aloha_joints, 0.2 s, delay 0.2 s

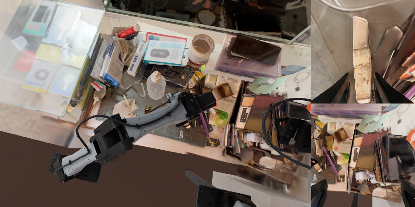R joints -12 76 99 -83 -5 -12, 277 -354 333, 50 -2 -87, 2 -100 3, 98. L joints -53 143 123 -65 0 -92, 301 -93 24, 5 -7 -100, 62 -78 9, 34. Camera 151 0 776, 24 5 -97, 20 -98 0
[-0.929, 2.496, 2.140, -1.126, 0.001, -1.603, 0.35, -0.216, 1.329, 1.726, -1.446, -0.089, -0.215, 1.00]

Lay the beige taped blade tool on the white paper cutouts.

[-0.929, 2.496, 2.135, -1.121, 0.001, -1.604, 0.32, -0.216, 1.329, 1.726, -1.446, -0.089, -0.215, 1.00]
